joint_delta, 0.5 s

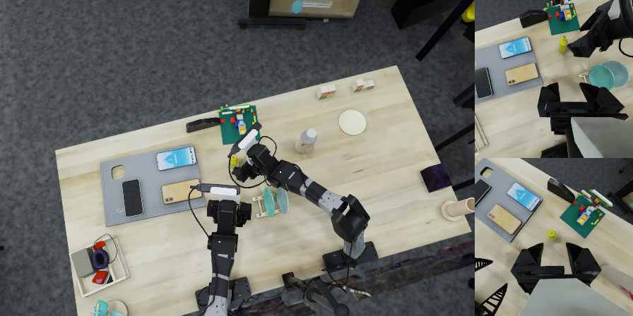R joints 34 112 89 -27 0 0, 444 54 126, 53 36 -77, 56 -83 0, 68. L joints -21 62 46 -35 0 0, 295 139 149, 59 -22 -78, -34 -94 0, 67. Camera 58 174 1469, 28 -7 -96, -26 -97 0

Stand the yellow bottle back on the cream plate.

R503512517499493496499 L500499499500500500501
